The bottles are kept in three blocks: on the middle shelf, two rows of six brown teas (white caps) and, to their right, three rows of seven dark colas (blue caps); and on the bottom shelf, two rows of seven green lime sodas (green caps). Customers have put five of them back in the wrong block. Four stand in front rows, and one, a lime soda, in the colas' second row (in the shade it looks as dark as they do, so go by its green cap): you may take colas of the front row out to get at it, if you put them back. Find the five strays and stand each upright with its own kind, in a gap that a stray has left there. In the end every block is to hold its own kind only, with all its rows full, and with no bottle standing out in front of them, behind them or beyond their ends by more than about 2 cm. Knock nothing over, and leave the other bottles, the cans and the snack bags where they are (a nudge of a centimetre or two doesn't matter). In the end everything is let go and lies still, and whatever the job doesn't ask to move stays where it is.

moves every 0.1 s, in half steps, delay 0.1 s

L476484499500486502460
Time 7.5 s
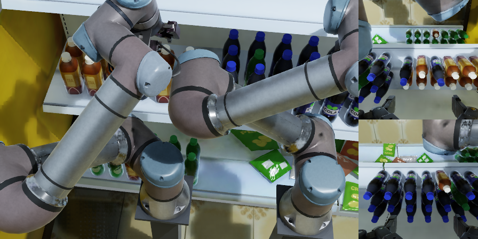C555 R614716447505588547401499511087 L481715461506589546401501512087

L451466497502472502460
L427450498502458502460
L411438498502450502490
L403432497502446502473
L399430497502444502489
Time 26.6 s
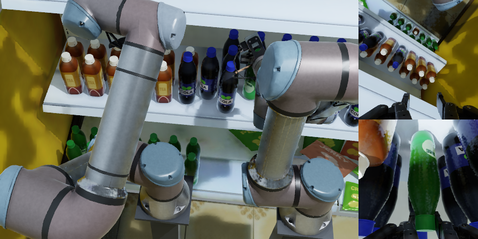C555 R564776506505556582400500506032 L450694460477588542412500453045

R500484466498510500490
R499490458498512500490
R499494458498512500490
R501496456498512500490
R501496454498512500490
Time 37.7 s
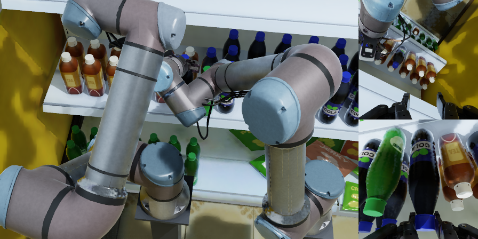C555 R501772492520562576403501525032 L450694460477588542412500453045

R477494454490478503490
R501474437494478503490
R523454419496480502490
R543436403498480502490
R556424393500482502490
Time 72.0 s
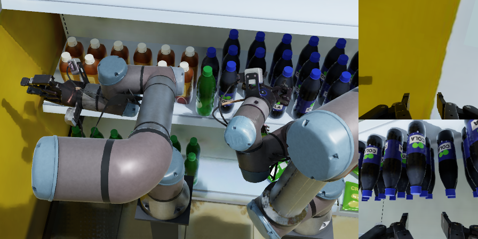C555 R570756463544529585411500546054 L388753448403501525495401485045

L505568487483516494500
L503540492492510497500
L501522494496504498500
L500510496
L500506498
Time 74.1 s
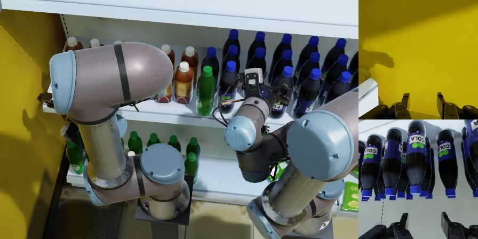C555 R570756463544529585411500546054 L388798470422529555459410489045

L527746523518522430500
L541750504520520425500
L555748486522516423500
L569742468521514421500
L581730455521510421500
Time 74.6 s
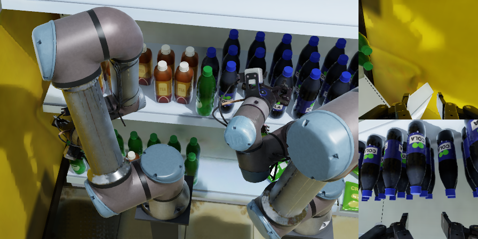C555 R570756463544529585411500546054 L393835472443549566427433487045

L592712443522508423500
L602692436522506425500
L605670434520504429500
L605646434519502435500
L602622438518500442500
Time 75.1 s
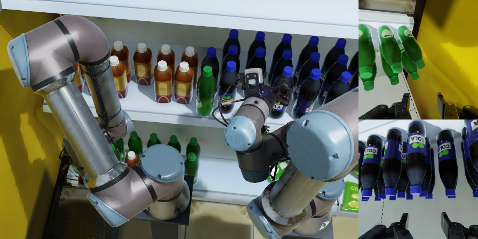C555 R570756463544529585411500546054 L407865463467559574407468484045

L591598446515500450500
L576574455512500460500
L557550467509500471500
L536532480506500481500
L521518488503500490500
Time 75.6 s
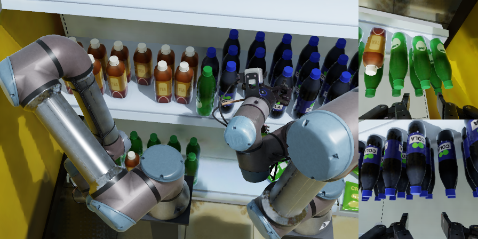C555 R570756463544529585411500546054 L419878456480560578402490483045

L509510495501500494500
L504504498
hold
hold
L512512517504506500500
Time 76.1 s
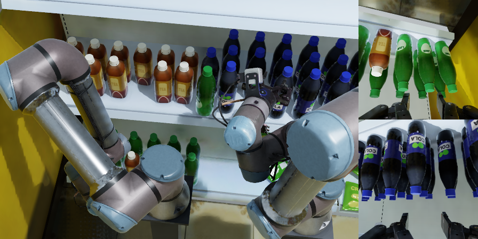C555 R570756463544529585411500546054 L420879456482560578402493483045

L545544557510520497500
L592584602517540492500
L641618631523558487500
L671634630525566485500
L660620603521560488500
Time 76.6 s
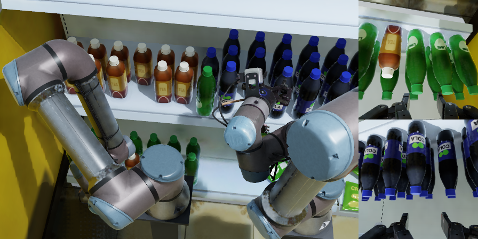C555 R570756463544529585411500546054 L432889468498554584400497500045

L620588567513542490500
L577554538508526495500
L542530517504514498500
L521514508502506500500
L511506505
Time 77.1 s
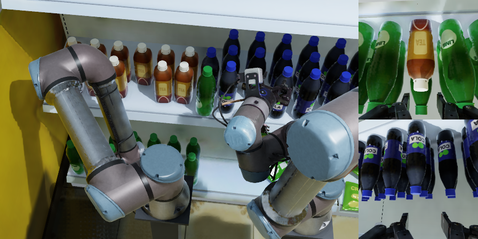C555 R570756463544529585411500546054 L446900476515549586402500518045

L504502504
L502502502
hold
hold
hold
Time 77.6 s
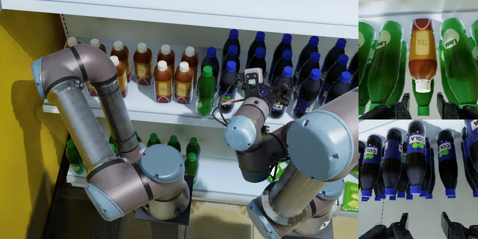C555 R570756463544529585411500546054 L447900476515549586402500518045

L501510508
L502518516
L503526524
L503526526
L503528530
L503530530
L504532534
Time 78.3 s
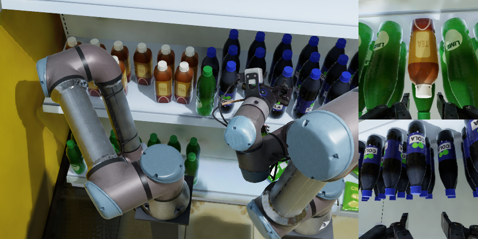C555 R570756463544529585411500546054 L447904480515549586402500518045

L503530530
L503522528
L505514524
L502508518500500500460
L502504514500500500460
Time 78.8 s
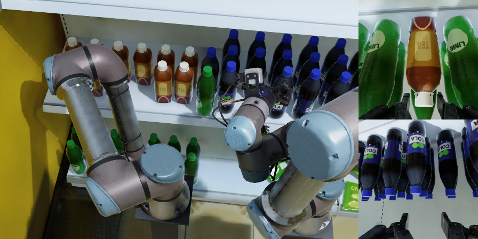C555 R570756463544529585411500546054 L448907484515549586402500518045

L501502510500500500460
L501502506
L500500504500500500466
L500496504500500500466
L500494502500500500466
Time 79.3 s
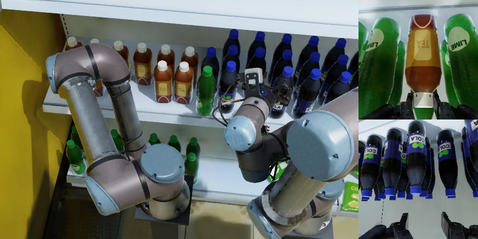C555 R570756463544529585411500546054 L448907485515549586402500518033

L500492502
L498490502
L498488502
L498478504
L498472502
L497472490498498500490
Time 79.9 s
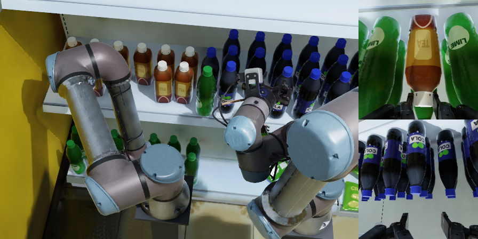C555 R570756463544529585411500546054 L448906485515549586402500518032

L496474478496496500490
L494478468494494501490
L492482461492492501490
L492486467492494501490
L479466454494488501490
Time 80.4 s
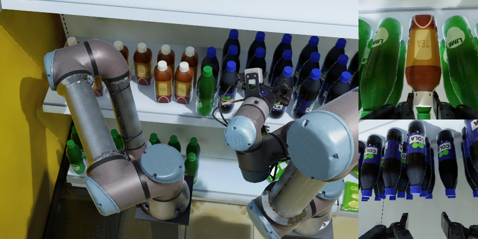C555 R570756463544529585411500546054 L447903481513551585401500515032

L463446442494484501490
L450426427494480501490
L440412416494478501490
L438404410494476501490
L435400407494476501490
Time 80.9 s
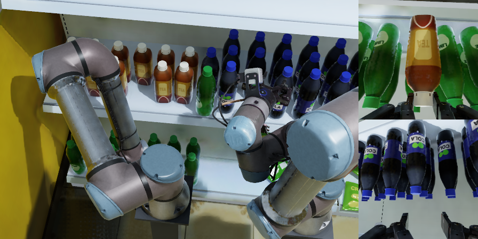C555 R570756463544529585411500546054 L441893471505554584400500506032

L435398407496474500490
L435398405496474500490
L458380434498482500490
L482362464498492500490
L503344492
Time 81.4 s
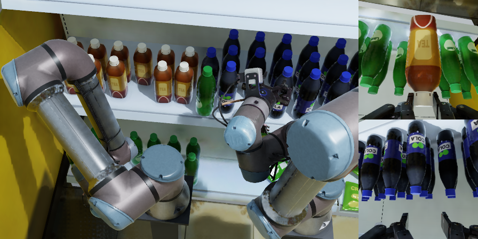C555 R570756463544529585411500546054 L432878458495556582400500494032

L517332510500504500490
L526326519500508500490
L529324525500508500490
L531324525500510500490
L533324526502510500490
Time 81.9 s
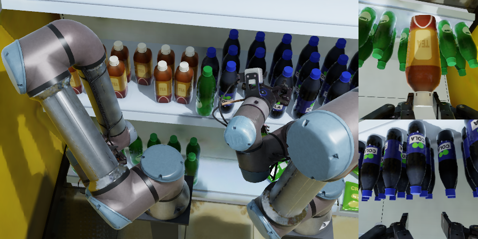C555 R570756463544529585411500546054 L435852460498557582400500497032

L533324524502510500490
L533322526502508500490
L533322524502508502490
L533322524500508502490
L533322524500508502490
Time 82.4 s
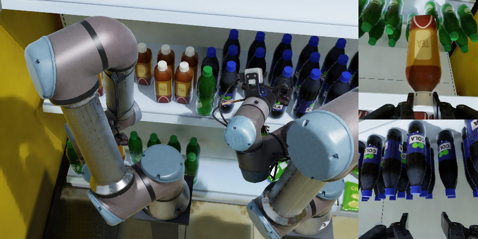C555 R570756463544529585411500546054 L440826465501556583400500501032

L533322524500510500490
L524364519502508500490
L524362519502508500490
L525360521502508500490
L527346525502508500490
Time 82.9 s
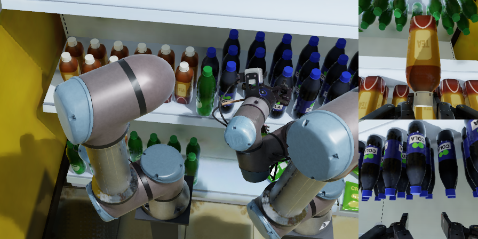C555 R570756463544529585411500546054 L444801468505556583400500506031

L527332527502508500490
L522368520502506500490
L515406512
L509444507
L504470504
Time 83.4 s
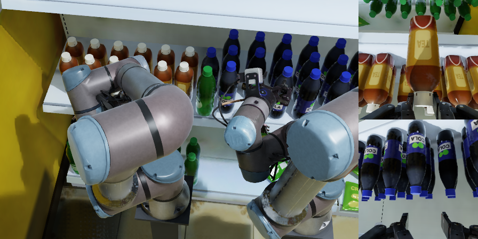C555 R570756463544529585411500546054 L447784471508556583400500509031

L502484502
L500492502
L500494502
L500496502
L500496502
L504496518
L519500560500504502490
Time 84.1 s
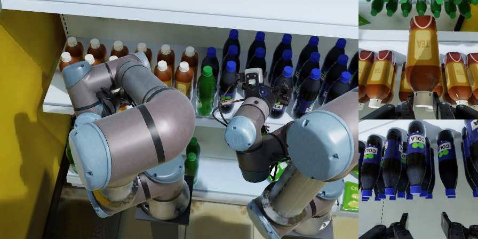C555 R570756463544529585411500546054 L447783471508556583400501509031

L545502614502510502490
L574504661504514502490
L598504678506514499490
L598502658506512499490
L577500614506508499490
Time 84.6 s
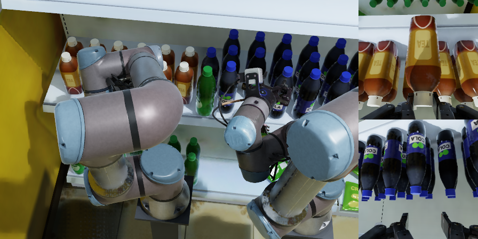C555 R570756463544529585411500546054 L456784490512555583401500515031

L552498571504506500490
L529496539
L514496521
L507496511
L503496506
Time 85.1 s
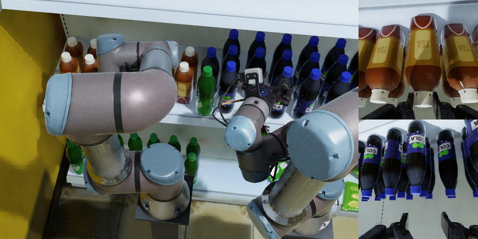C555 R570756463544529585411500546054 L462784499514554583401500517031

L500496504
L500496504
L500496502
L502496514506496499490
L501496526508492499490
L502496538512488499490
L502498536512488499490
L501504528510490499490
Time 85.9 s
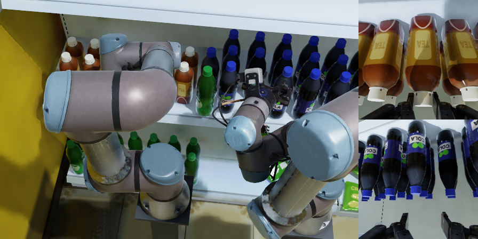C555 R570756463544529585411500546054 L463784502512551585401500514031

L502510518506494499490
L501514510
L501514506
L500510504502500500514
L500508502500500500514
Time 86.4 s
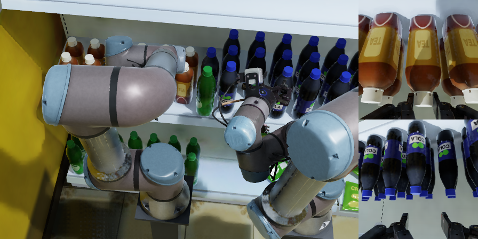C555 R570756463544529585411500546054 L463785504510549587401500511031

L500504500500500500514
L500502498500500500514
L496478466500500500511
L492456432
L510446430502502500500
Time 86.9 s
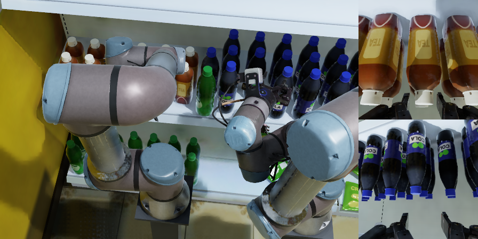C555 R570756463544529585411500546054 L463785503510549587401500511045

L527444439502504500500
L530460458
L523474475
L515486486
L507492493
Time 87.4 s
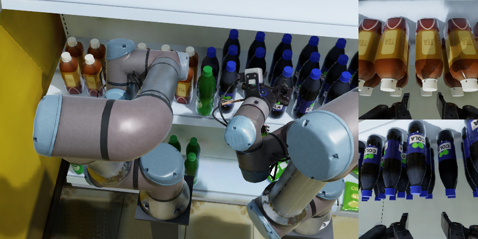C555 R570756463544529585411500546054 L466778495511548587401500513045

L504496496
L502498498
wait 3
L512498499500504500500
L546494497498514500500
L596488491496528500500
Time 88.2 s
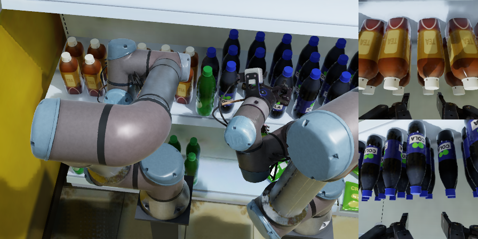C555 R570756463544529585411500546054 L467778495512548587401500514045

L649482481494544501500
L691476467492558501500
L716470448492568503500
L722468431492572503500
L708470418492572505500
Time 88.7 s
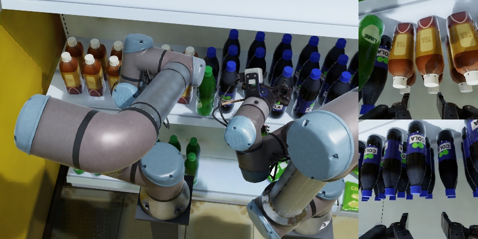C555 R570756463544529585411500546054 L492775490534551579408500540045

L678474416492564505500
L633480429494550505500
L585486450496532502500
L549490470498518500500
L525494485500510500500
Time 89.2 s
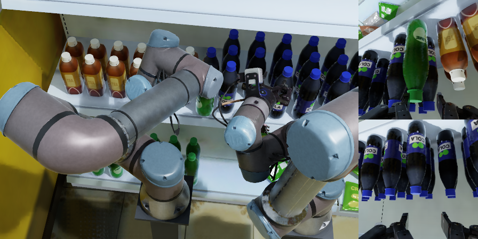C555 R570756463544529585411500546054 L514772480553555565422500563045

L511496495
L506496499
L504498500
L502498500
L502498502
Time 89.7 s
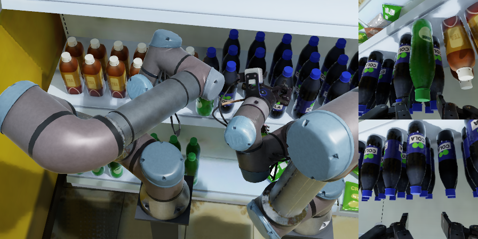C555 R570756463544529585411500546054 L516771479554554564424500565045

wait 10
L505506508500498500508
L512514515500500500508
L519520522500500500508
L521522522500500500508
L523524524
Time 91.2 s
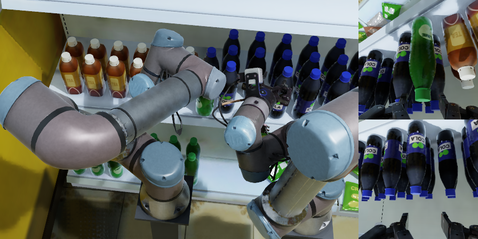C555 R570756463544529585411500546054 L517773481554554564424500565053

L523526526
L523528528
L521526526
L519520522
L516512518
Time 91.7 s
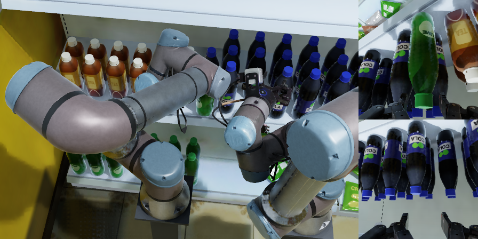C555 R570756463544529585411500546054 L521777485554554564424500565053

L512506515500500500460
L509504509500500500460
L507502507500500500460
L504502504
L502500504500500500461
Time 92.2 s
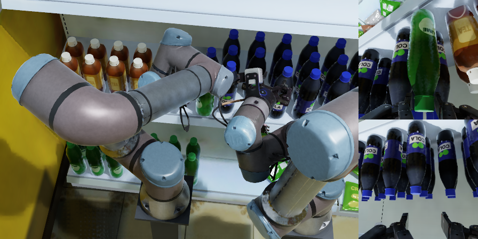C555 R570756463544529585411500546054 L522777487554554564424500565033

L502500502498500500467
L502488502498500500467
L502476502498500500467
L493476491498504500490
L486478481498508502490
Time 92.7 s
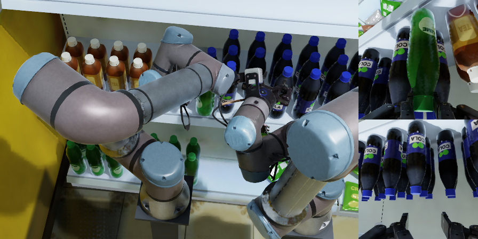C555 R570756463544529585411500546054 L522776487554555564424500565032

L479484472498512502490
L479490472498512502490
L461472454498512502490
L445452436500510500490
L428434417500510500490
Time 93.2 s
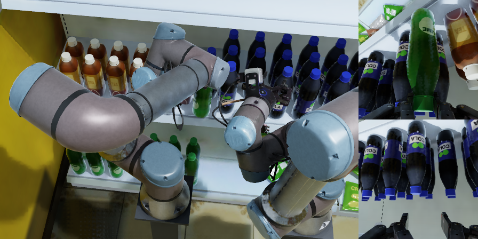C555 R570756463544529585411500546054 L517772481557556560428500569032

L417422407500510500490
L412416399502510500490
L410414395502512498490
L431432419502508498490
L453452443502506498490
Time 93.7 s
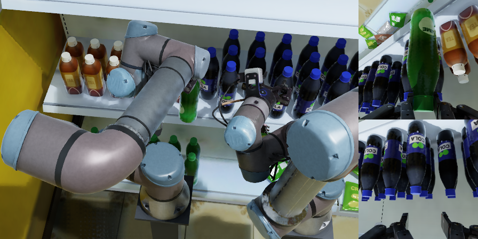C555 R570756463544529585411500546054 L506762468560556557431500573032

L474470467
L488484483
L495492492
L498496496
hold
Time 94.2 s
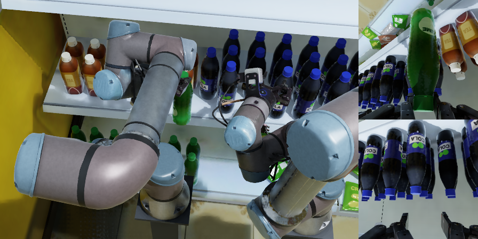C555 R570756463544529585411500546054 L502758464561555556432500574032

hold
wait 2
L491510505498496502490
L463542514498486502490
L422586525494472505490
L374634524493458507490
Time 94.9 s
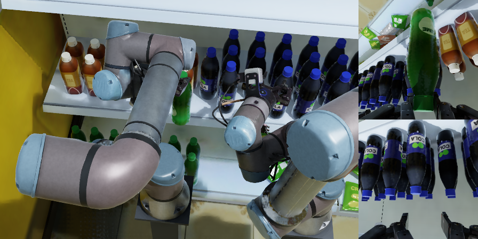C555 R570756463544529585411500546054 L500760465559556558430500571032

L336672510491446507490
L315694484489438507490
L352654476491450507490
L360648453491450505490
L383630443492456503490
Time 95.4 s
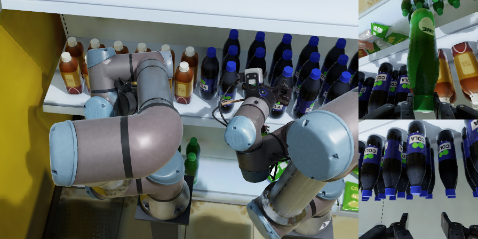C555 R570756463544529585411500546054 L477784466540561569413500550032

L405606444492464503490
L435576455494474501490
L462546470496484500490
L482526482498492500490
L491514491
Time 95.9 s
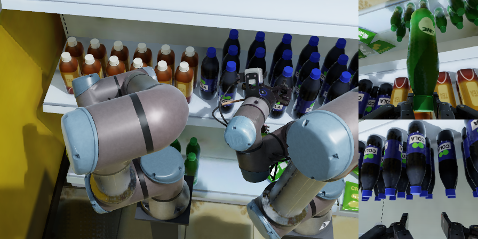C555 R570756463544529585411500546054 L465797460528563572407500536032

L497508494
L500504496
L500504498
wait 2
L496506500
L487514510500496500490
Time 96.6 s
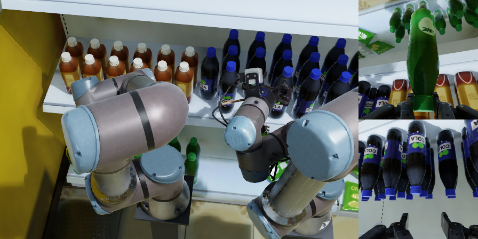C555 R570756463544529585411500546054 L465798459528563572407500536032

L468528524500490500490
L446546538500484500490
L421570551500478500490
L400594557500472500490
L380622558500468500490
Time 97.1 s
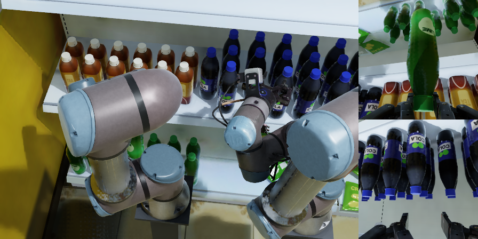C555 R570756463544529585411500546054 L456806465521563574404500528032

L363648552500464500490
L353672539500462500490
L349694521500460500490
L351710499500458500490
L360722475500456500490
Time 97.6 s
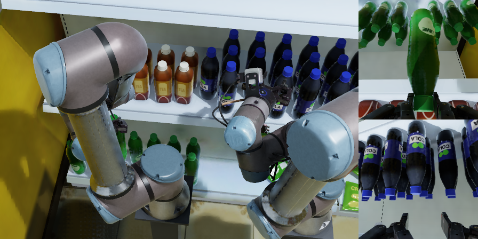C555 R570756463544529585411500546054 L434831471506563577400500508032

L398672471500466500490
L411674456500468500490
L425672442500468500490
L432678431500468500490
L443676422500468500490
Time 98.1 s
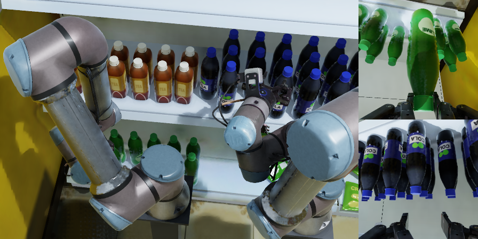C555 R570756463544529585411500546054 L421856465494563577400500492032

L457660422500472500490
L472632429500476500490
L484598445500482500490
L492562463500488500490
L496536478500494500490
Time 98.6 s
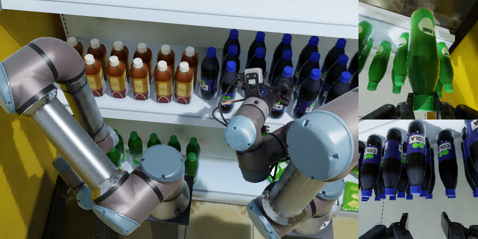C555 R570756463544529585411500546054 L416877455484563576402500479032

L499518488
L499510494
L500504498
hold
hold
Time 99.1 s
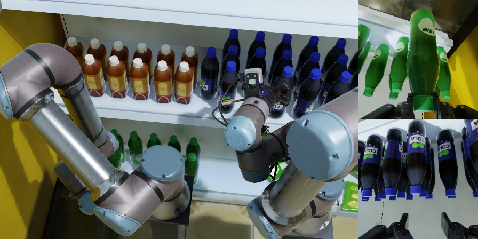C555 R570756463544529585411500546054 L416879454483563576402500478032

hold
L516510516502506500490
L556534552508522501490
L613564594514542502490
L668586620520560502490
L700596618524566501490
L685582592522560500490
L637558559516542498490
